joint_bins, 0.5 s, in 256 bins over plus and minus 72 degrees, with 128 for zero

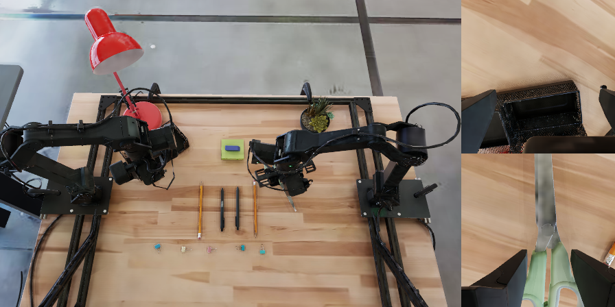R joints -8 102 69 -56 0 -117, 47 -148 61, -1 0 -100, -32 95 0, 33. L joints 15 76 55 -68 0 75, 57 255 112, 1 -1 -100, -49 87 -1, 79. Camera -304 7 1029, 41 0 -91, 1 -100 0

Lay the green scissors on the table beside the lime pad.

103 150 157 121 128 125 92 128 128 128 128 128 128 255
